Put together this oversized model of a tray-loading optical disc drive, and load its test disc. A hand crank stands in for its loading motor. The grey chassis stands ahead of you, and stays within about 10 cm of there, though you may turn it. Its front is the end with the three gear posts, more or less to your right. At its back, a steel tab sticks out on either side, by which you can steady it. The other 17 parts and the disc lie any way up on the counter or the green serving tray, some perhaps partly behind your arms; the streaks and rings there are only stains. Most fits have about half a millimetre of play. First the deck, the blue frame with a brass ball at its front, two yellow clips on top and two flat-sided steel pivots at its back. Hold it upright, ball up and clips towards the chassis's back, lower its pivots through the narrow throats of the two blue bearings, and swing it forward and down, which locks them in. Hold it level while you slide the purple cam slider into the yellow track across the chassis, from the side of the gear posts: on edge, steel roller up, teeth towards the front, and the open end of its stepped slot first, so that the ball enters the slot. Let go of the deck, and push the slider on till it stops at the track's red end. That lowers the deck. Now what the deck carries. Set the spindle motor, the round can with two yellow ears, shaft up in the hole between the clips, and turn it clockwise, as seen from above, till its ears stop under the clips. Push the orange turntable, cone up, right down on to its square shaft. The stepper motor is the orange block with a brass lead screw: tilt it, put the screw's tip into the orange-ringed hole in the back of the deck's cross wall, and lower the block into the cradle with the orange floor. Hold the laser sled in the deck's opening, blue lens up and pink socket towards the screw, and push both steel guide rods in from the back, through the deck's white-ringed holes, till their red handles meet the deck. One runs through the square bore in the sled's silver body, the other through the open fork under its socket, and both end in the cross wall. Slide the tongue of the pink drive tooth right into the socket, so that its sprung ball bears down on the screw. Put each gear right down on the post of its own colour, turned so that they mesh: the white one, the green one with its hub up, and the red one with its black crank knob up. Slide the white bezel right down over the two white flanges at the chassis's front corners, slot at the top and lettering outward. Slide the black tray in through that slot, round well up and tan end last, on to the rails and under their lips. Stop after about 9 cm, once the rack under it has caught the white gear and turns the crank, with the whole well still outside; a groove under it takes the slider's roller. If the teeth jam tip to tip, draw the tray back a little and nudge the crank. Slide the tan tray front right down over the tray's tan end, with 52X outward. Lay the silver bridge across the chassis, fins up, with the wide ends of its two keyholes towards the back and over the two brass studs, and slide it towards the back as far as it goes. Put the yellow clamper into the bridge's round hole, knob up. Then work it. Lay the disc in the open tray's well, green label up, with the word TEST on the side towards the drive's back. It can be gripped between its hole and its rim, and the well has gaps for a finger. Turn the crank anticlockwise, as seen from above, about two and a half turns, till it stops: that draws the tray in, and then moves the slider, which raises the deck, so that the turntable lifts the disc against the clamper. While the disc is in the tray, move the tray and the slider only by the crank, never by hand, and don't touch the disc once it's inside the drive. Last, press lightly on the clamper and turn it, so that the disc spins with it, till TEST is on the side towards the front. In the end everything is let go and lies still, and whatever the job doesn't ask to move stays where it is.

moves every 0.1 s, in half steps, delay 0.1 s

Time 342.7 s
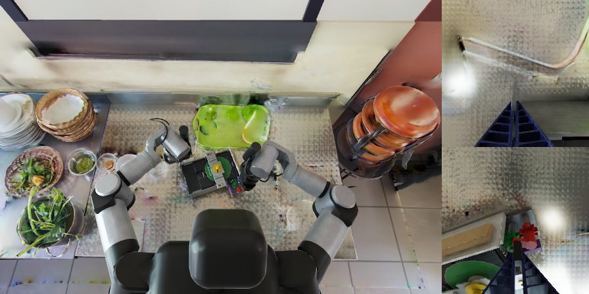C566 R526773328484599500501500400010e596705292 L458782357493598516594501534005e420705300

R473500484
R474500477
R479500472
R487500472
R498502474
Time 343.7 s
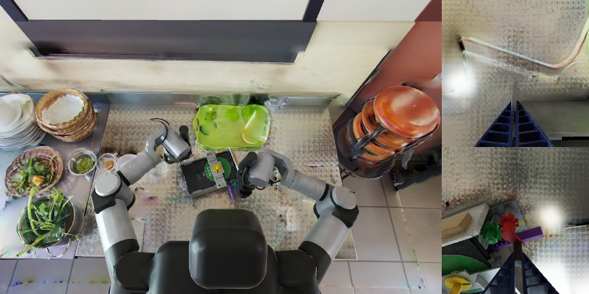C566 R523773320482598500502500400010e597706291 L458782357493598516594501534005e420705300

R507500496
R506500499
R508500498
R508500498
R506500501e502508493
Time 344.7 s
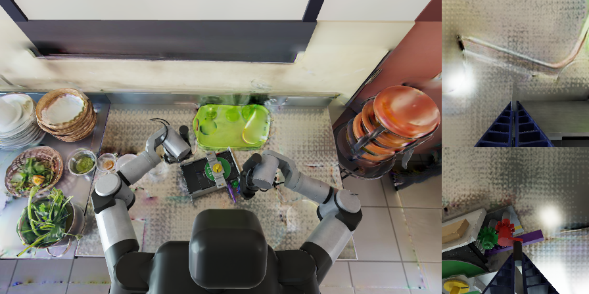C566 R525773319481598500502500400010e600707289 L458782357494599516594501534005e420705300

R511500502
R511500502 L497500503
R511500502 L497500503
R509500502
R509500502 L497500503
R509500502 L497500503
R509500502 L497500503
R509500502 L497500503
R513500501 L497500503
R515500503 L497500503
R515500503 L497500503
R511500503 L495500503
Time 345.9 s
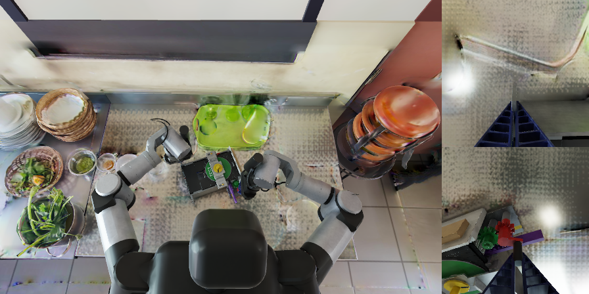C566 R526773319481598500502500400010e600707288 L459782357494599516594500534005e420705300

R511500502 L495500503
R511500502 L495500503
R511500502 L495500503
R511500502 L495500503
R511500502 L495500503
R511500502 L495500503
R511500502501502496519 L495500503500500500514
R511500502501502496519 L495500503500500500512
R505498503502500500513 L497500503500500500508
R493496506
R493494506
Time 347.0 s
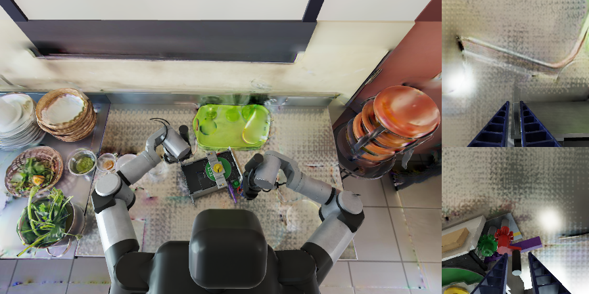C566 R529773318484599499501499400027e601706288 L458782357494599516594501533015e420705300

R491494506
R491494506
R495478505 L501482496
R498460507 L502462493
R498446511 L485444489
R497444511502504501500 L470438485
R478460528500524498500 L437434478
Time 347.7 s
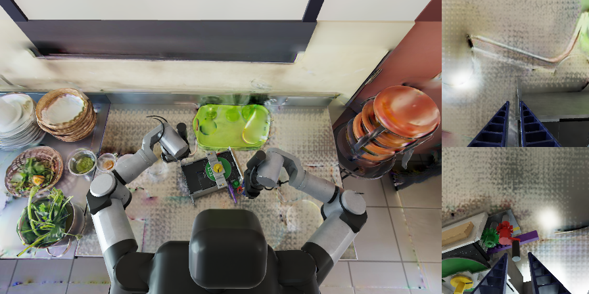C566 R530767318484599499501499400027e600703289 L456774356494599516594500533015e416701299

R459474543497540497500 L415432471
R443488555497552495500 L420448474
R435496565496560491500 L442462481
R431500564496562491500 L472482488e478474485
R434500565498564492500 L491496496e493480496
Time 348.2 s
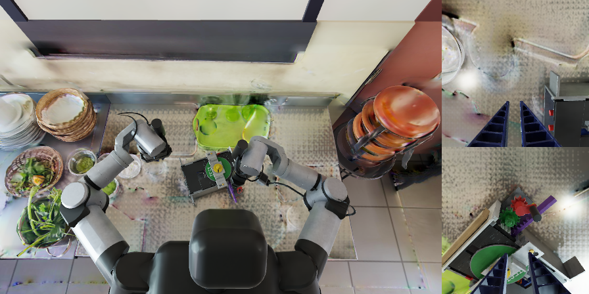C566 R517763332492600500451496413027e584701300 L439759350494599516594500534015e403693292

R435500563498562492500e408472537
R437498563498562492500e401466532
R449496553500548492500
R460498540501534496500
R478496522502518500500
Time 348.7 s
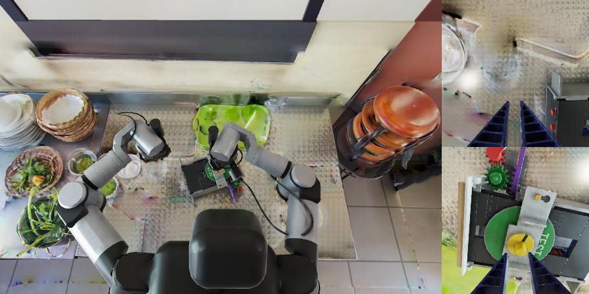C566 R505764344500600499417500444027e564697307 L439760350494599516594500533015e402691292

R490496509
R493496504
R493494504
R493494504
R491496504
R491496504
R493494504
R491494504
R491494504
R491496504
R491496504
R492496502
R492496502
R491496504
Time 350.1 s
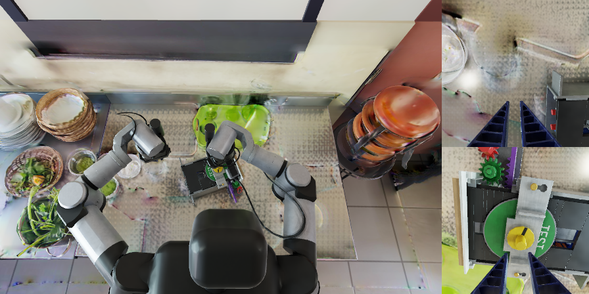C566 R504764345501600499414500449027e561697307 L439760350494599516594500533015e402691292

R491496504
R493496504
R491494504
R490494502
R490496502
R490496502
R493496504
R493496504
R493496504
R491496504
R488506503
R488518501
R491524498
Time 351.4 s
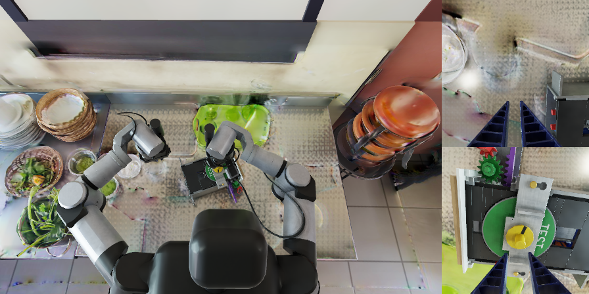C566 R503766346500600500414500448027e560697307 L439760350494599516594500533015e402691292

R494520499
R494514501
R494506501e500490502
R494506501e502488501
R497508505
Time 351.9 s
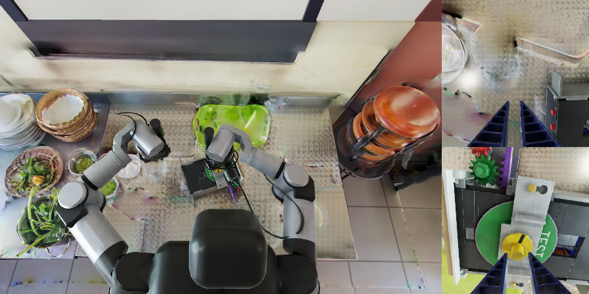C566 R503770345500600500414500448027e560699307 L439760350494599516594500533015e402691292

R495512503
R494512501
R494506501
R494500501
R494498501
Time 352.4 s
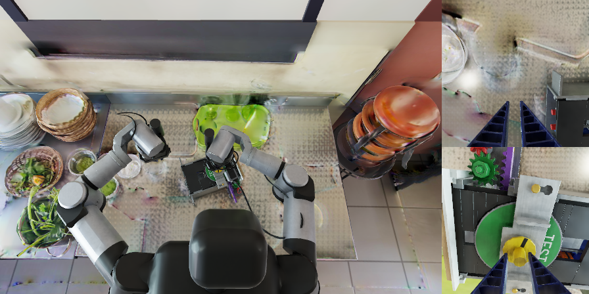C566 R503772346501600500414500449027e560699307 L439760350494599516594500533015e402691292

R494498501
R494498501
R492498502
R492498502
R494498501
R496498501
R496498501
R496498501
R496498501
R497498503
R496498501
R498498500
hold
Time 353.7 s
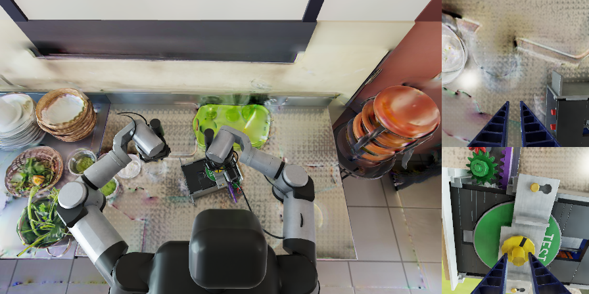C566 R503772346500600500414500448027e560699307 L439760350494599516594500533015e402691292

hold
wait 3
R498498500500500500494
R498498500500500500494
R498498500500500500488
R498500500500500500488
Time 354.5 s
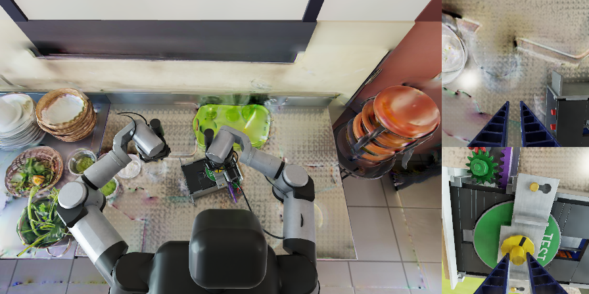C566 R503772346500600500414500448018e560699307 L439760350494599516594500533015e402691292

R498500500500500500490
R500500500500500500492
R500500500500500500495
R500500500500500500495
R500500500500500500504
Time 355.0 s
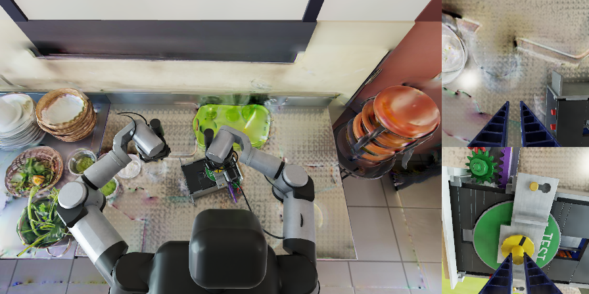C566 R503772346500600500414500448015e560699307 L439760350494599516594500533015e402691292

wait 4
R498502500
R498506500
R498506499
R500504498500474500500
R500504500500450500500
R500502500500446502500
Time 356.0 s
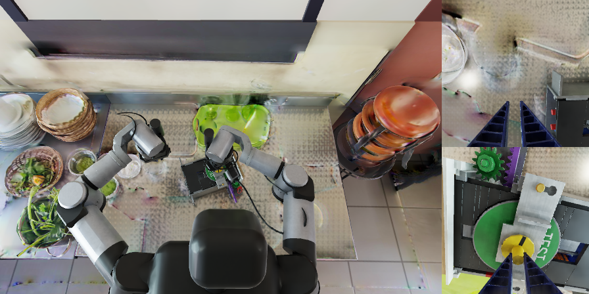C566 R503772346500600500422500437015e560699307 L439760350494599516594500533015e402691292

R500502500500446500500
R500504500500444500500
R500504500498444500500
R500504500498444500500
R500504500500446500500
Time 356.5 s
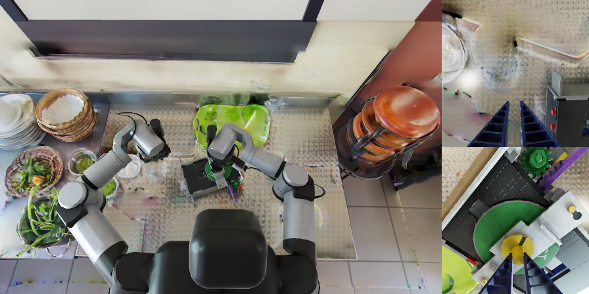C566 R503772346499600500471500404015e560698307 L439760350494599516594500533015e402691292

R500506500500446500500
R500506500500444500500
R500504500500444500500
R500504500500446500500
R500502500500446500500
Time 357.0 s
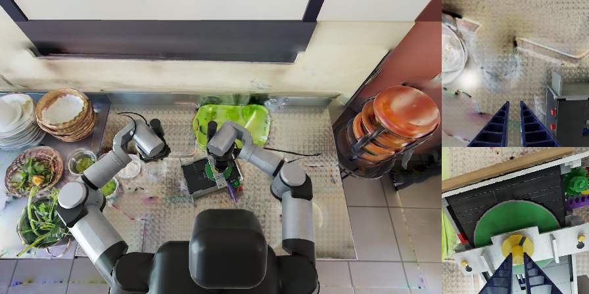C566 R503772346499600500519500402015e558697307 L439760350494599516594500533015e402691292

R500502500500444498500
R500502502500444498500
R500504502500446500500
R500504500500446500500
R498504500500444500500
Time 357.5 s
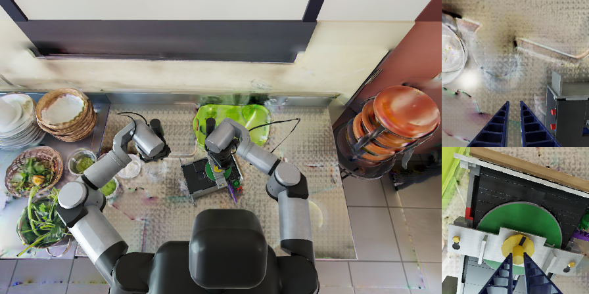C566 R503772346500600499567500425015e554696307 L439760350494599516594500533015e402691292

R498502500500444500500
R498502500500446500500
R498502500500446500500
R499502502500444500500
R499502502500444500500
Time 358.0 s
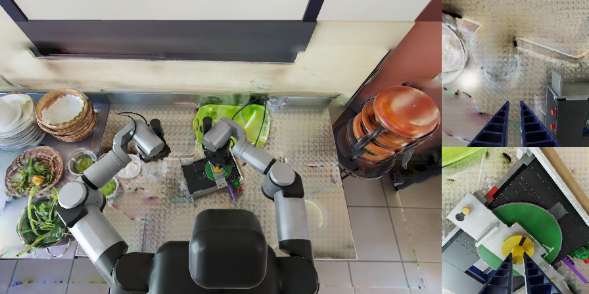C566 R503772346500600499596500470015e550695307 L439760350494599516594500533015e402691292

R498502500500444502500
R498502500502444501500
R497502503502444500500
R497502503500444500500
R499502502500446500500
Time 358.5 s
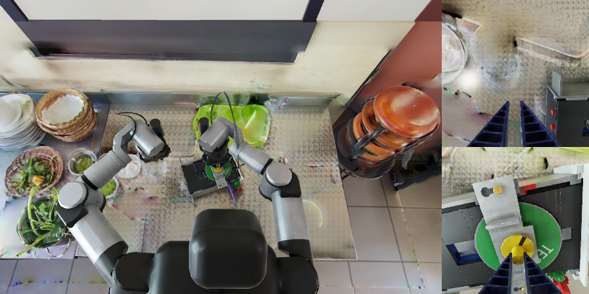C566 R503772346500600499597500524015e547695307 L439760350494599516594500533015e402691292

R496502501502444501500
R496500501502444501500
R496500501500468500500
R497502503500494500500
R497502503
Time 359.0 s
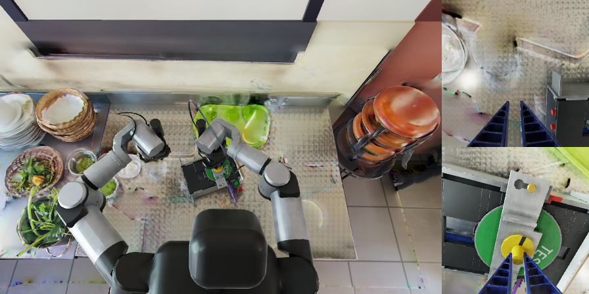C566 R503772346501600499580500560015e546694307 L439760350494599516594500533015e402691292

R496502501
R500500500
hold
hold
hold
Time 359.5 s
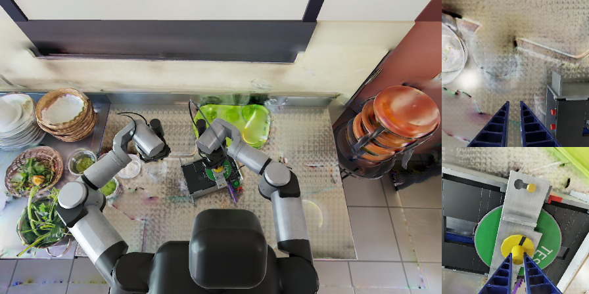C566 R503772346500600499580500560015e547694307 L439760350494599516594500533015e402691292

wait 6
R500502500
hold
R498504500500480500500
R498504500500460500500
R500502500502452500500
R500500500502452500500
R498500500500452500500
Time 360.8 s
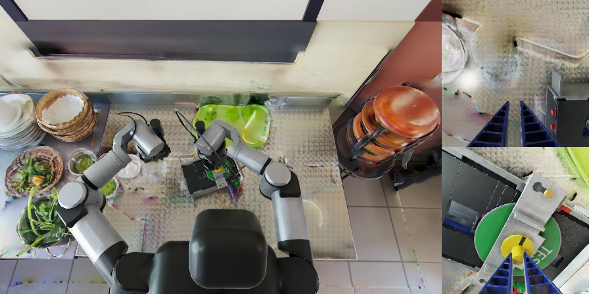C566 R503772346500600500560500580015e547694307 L439760350494599516594500533015e402691292

R498500500500452500500
R498500500500474500500
hold
hold
hold
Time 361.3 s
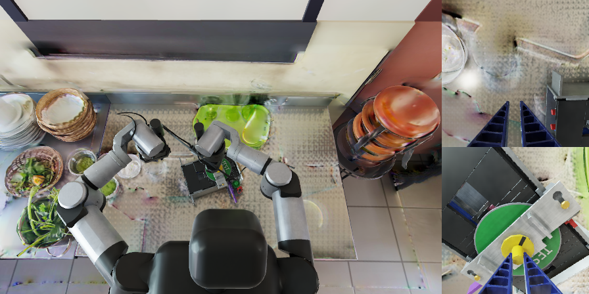C566 R503772346500600499538500592015e548694307 L439760350494599516594500533015e402691292

R500500500
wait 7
R500500500500500500514
R500500500500500500513
R502500500500500500508
hold
hold
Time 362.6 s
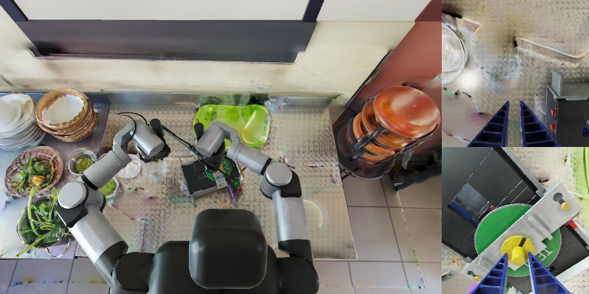C566 R502772346500600500538500593027e548694307 L439760350494599516594500533015e402691292

hold
R502482500
R500462500
R508450498
R516448496
R553454491
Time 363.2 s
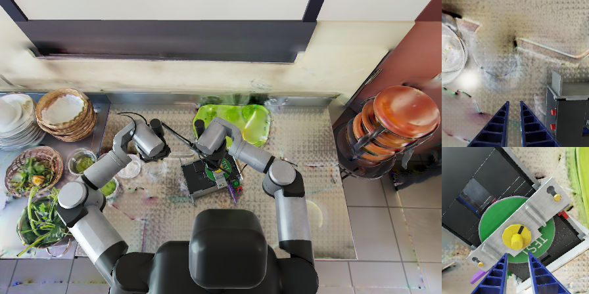C566 R504765346500600500538500592027e552690307 L439760350494599516594500533015e402691292

R585458486
R609466482e609466490
R610466478e608462480
R615468480
R610470479
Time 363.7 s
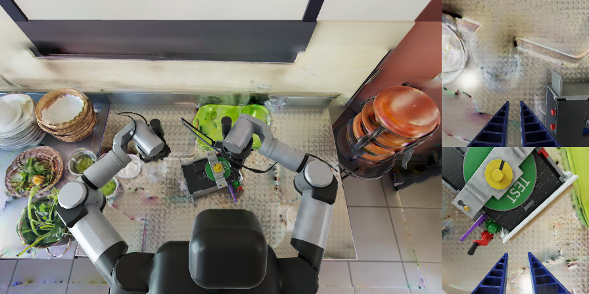C566 R529754342500600500538500592027e575682305 L439760350494599516594500533015e402691292

R586476483
R563482487
R529490491e521480487
R507496496e503486497
hold
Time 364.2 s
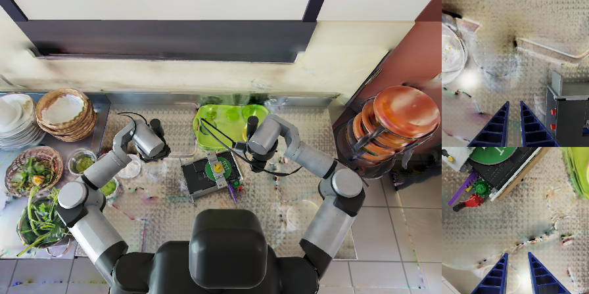C566 R545750339500600500538500592027e590678299 L439760350494599516594500533015e402691292

hold
hold
hold
hold
hold
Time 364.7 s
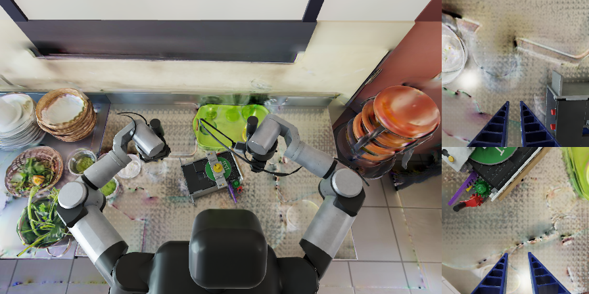C566 R545750339500600500538500592027e590678299 L439760350494599516594500533015e402691292

hold
hold
hold
hold
hold
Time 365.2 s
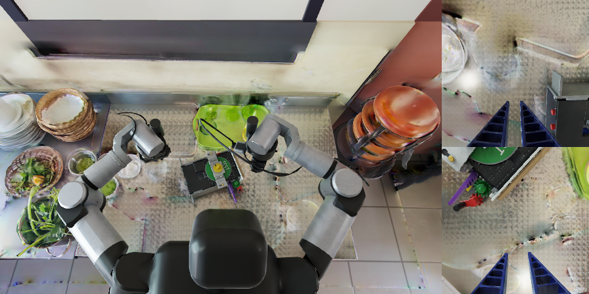C566 R545750339500600500538500593027e590678299 L439760350494599516594500533015e402691292

hold
hold
hold
hold
hold
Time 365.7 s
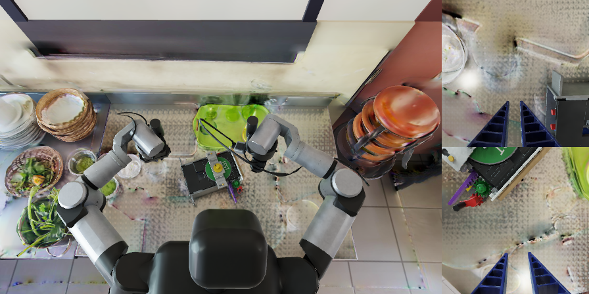C566 R545750339500600500538500593027e590678299 L439760350494599516594500533015e402691292

done
